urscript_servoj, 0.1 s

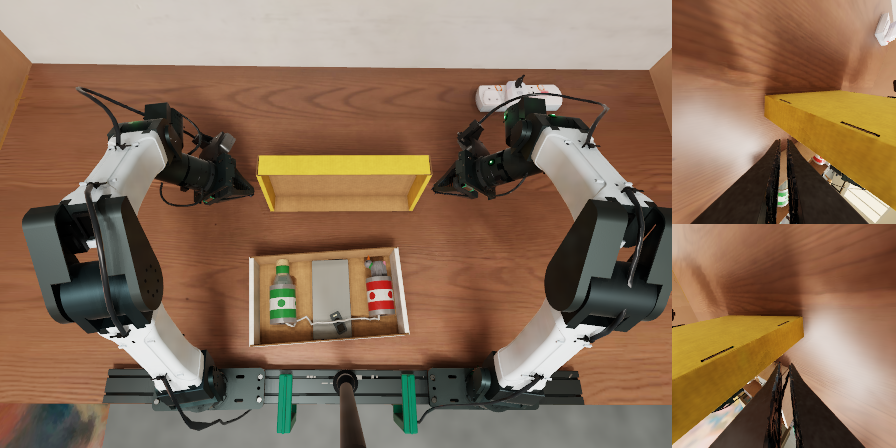R joints -6 115 84 -61 -39 -2, 379 -190 104, 5 62 -78, -7 -78 -63, 8. L joints 8 114 81 -59 41 4, 373 200 96, 7 -64 -77, 9 -76 64, 9. Camera 65 30 790, 32 -1 -95, 0 -100 1
servoj([-0.1133, 2.0135, 1.4669, -1.0581, -0.6813, -0.0413]) # right
rq_move(232) # right
servoj([0.1432, 1.9974, 1.4110, -1.0272, 0.7208, 0.0629]) # left
rq_move(230) # left

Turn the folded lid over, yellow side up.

servoj([-0.1291, 2.1804, 1.6581, -1.2206, -0.7724, -0.1477]) # right
rq_move(238) # right
servoj([0.1609, 2.1523, 1.6276, -1.2320, 0.7846, 0.1707]) # left
rq_move(238) # left
